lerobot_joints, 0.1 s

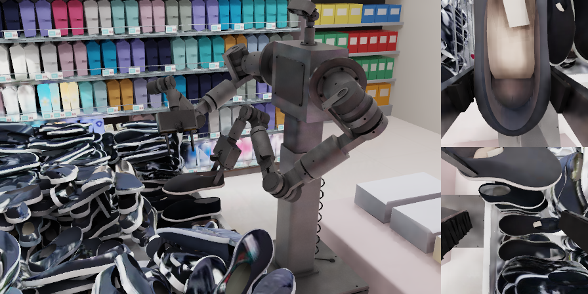R joints 153 -86 -107 -70 41 115 -43, 483 -62 402, 0 48 -88, 100 -1 0, 96. L joints 47 98 -25 -95 -11 121 -77, 391 87 320, 44 -4 -90, -8 -100 1, 56. Camera 943 1675 1068, -32 -88 -34, -94 34 0
{"right_j1.pos": 152.7, "right_j2.pos": -85.6, "right_j3.pos": -107.4, "right_j4.pos": -69.9, "right_j5.pos": 41.3, "right_j6.pos": 114.6, "right_j7.pos": -43.4, "right_grip.pos": 100, "left_j1.pos": 46.8, "left_j2.pos": 98.2, "left_j3.pos": -24.9, "left_j4.pos": -95.2, "left_j5.pos": -10.5, "left_j6.pos": 121.3, "left_j7.pos": -76.6, "left_grip.pos": 58}

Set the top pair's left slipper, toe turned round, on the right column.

{"right_j1.pos": 152.7, "right_j2.pos": -85.6, "right_j3.pos": -107.4, "right_j4.pos": -69.9, "right_j5.pos": 41.3, "right_j6.pos": 114.6, "right_j7.pos": -43.4, "right_grip.pos": 100, "left_j1.pos": 45.5, "left_j2.pos": 95.7, "left_j3.pos": -25.0, "left_j4.pos": -96.7, "left_j5.pos": -14.0, "left_j6.pos": 117.3, "left_j7.pos": -69.9, "left_grip.pos": 16}
